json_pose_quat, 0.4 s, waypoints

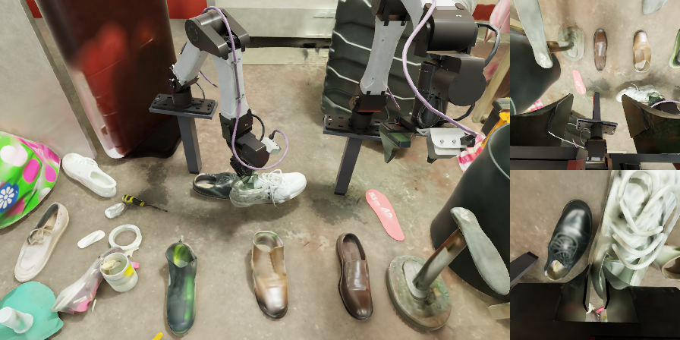R 137 -51 157, -24 22 -94, 76 64 -4, 17. L 310 344 502, 39 8 -92, 20 -98 0, 86. Camera 866 121 1019, -66 -12 -74, -19 98 0
{"right": {"position": [0.137, -0.051, 0.157], "rotation": [0.158, -0.419, -0.893, -0.050], "gripper": 0.017}, "left": {"position": [0.310, 0.344, 0.502], "rotation": [0.022, -0.974, -0.097, -0.202], "gripper": 0.086}}

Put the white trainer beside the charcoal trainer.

{"right": {"position": [0.199, -0.055, 0.180], "rotation": [0.118, -0.558, -0.812, -0.125], "gripper": 0.000}, "left": {"position": [0.309, 0.344, 0.501], "rotation": [0.018, -0.975, -0.097, -0.202], "gripper": 0.087}}
